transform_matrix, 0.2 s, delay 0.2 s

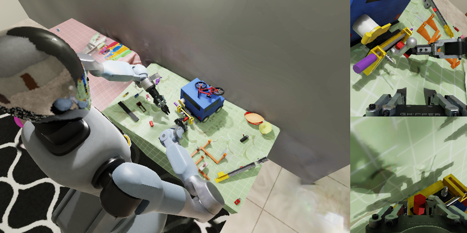R 531 9 42, 76 27 -60, 14 83 54, 27. L 490 114 67, -8 -84 -53, -79 -27 55, 27. Camera -15 -393 1122, 41 36 -84, 67 -75 0
right matrix: -0.640 0.139 0.756 0.531 0.495 0.827 0.267 0.009 -0.588 0.545 -0.598 0.042; gripper: 0.027
left matrix: 0.603 -0.794 -0.084 0.490 -0.468 -0.266 -0.843 0.114 0.647 0.547 -0.531 0.067; gripper: 0.027

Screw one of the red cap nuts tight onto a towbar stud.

right matrix: -0.668 0.153 0.728 0.530 0.301 0.950 0.077 0.011 -0.680 0.271 -0.681 0.044
left matrix: 0.603 -0.793 -0.083 0.490 -0.467 -0.267 -0.843 0.114 0.647 0.548 -0.531 0.067
